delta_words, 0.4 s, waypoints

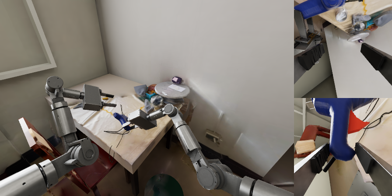R -124 567 584, -80 57 17, 60 74 30, 49. L -212 420 659, 79 45 41, -35 -21 91, 77. Base. Camera 733, 0 52 85, 100 0 0

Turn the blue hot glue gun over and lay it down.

R right 5 down 99 near 7 tipaway 26 ccw 17 tipright 30 close 43 L right 0 open 1 B500500500
